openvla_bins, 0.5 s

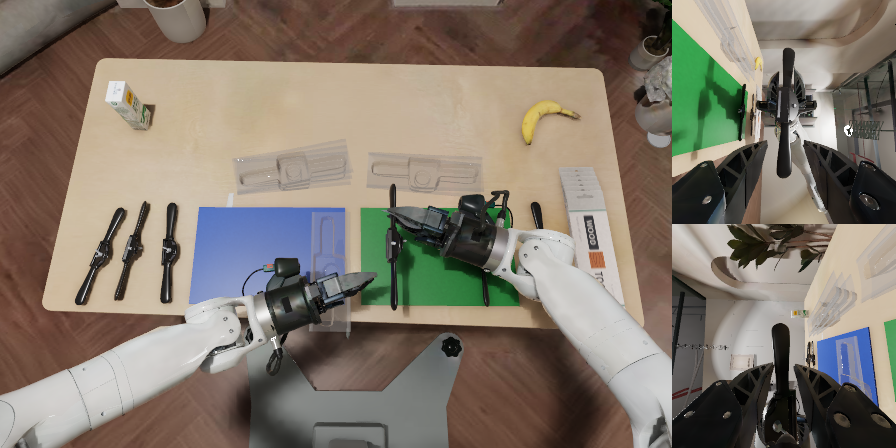R 99 -9 713, -94 -33 12, 2 29 96, 24. L 50 93 683, 94 -32 9, -1 -29 -96, 42. Camera 854, -1 -29 -96

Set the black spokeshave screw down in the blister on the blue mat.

128 128 128 128 128 128 0 146 123 131 136 128 122 135
